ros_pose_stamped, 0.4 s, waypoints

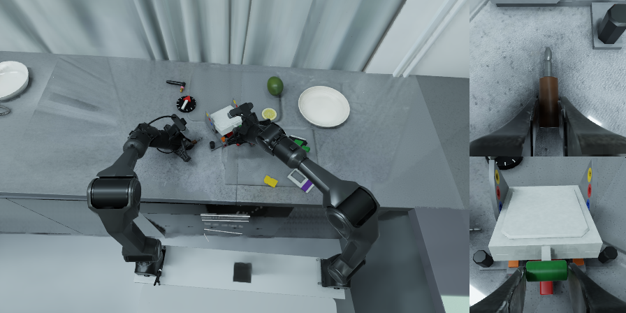R 390 36 109, 57 39 -72, 57 -82 1, 32. L 377 216 13, 37 -47 -80, -80 -61 -1, 13. Camera -115 28 873, 47 2 -88, 6 -100 1
right_pose: {position: {x: 0.3903, y: 0.0363, z: 0.1092}, orientation: {x: -0.886, y: -0.278, z: -0.355, w: 0.108}}
right_gripper: {position: 0.0316}
left_pose: {position: {x: 0.3773, y: 0.2158, z: 0.0128}, orientation: {x: 0.850, y: -0.423, z: 0.284, w: 0.136}}
left_gripper: {position: 0.0134}

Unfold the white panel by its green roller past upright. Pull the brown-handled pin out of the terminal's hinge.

right_pose: {position: {x: 0.4013, y: 0.0531, z: 0.1512}, orientation: {x: -0.867, y: -0.283, z: -0.390, w: 0.126}}
right_gripper: {position: 0.0000}
left_pose: {position: {x: 0.3773, y: 0.2158, z: 0.0128}, orientation: {x: 0.852, y: -0.421, z: 0.281, w: 0.136}}
left_gripper: {position: 0.0000}
